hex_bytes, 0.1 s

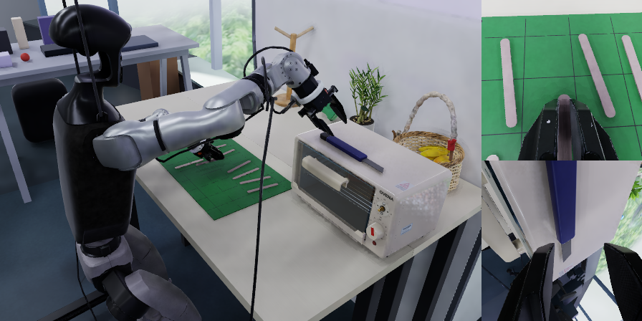R 208 388 791, 65 76 -5, 71 -58 39, 36. L -57 597 1017, 64 67 37, 50 1 -87, 8. Camera 634, 0 52 86, 100 0 0

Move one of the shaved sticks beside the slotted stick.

8038027FD8008008008CE7A58097CE8167F37E6FFF
